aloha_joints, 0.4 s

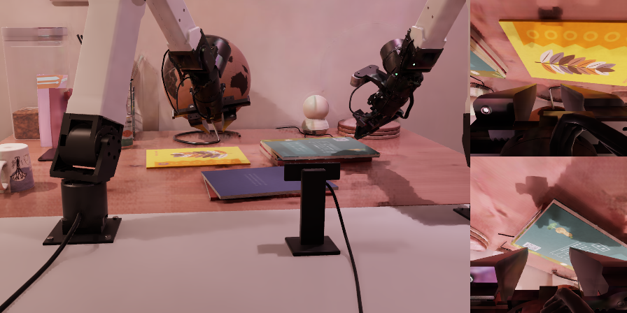R joints 3 98 52 -1 -11 -34, 426 -245 75, 63 23 -74, -57 79 -24, 54. L joints -28 111 68 -2 -11 -24, 458 97 80, 68 -15 -72, 5 99 -16, 30. Camera -699 153 296, 97 -8 -24, -9 -100 0
[-0.496, 1.936, 1.188, -0.033, -0.193, -0.414, 0.34, 0.050, 1.718, 0.901, -0.009, -0.190, -0.592, 0.61]

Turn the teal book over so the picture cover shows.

[-0.312, 1.858, 1.122, 0.005, -0.035, -0.269, 0.33, 0.168, 1.606, 0.781, 0.091, -0.023, -0.829, 0.78]
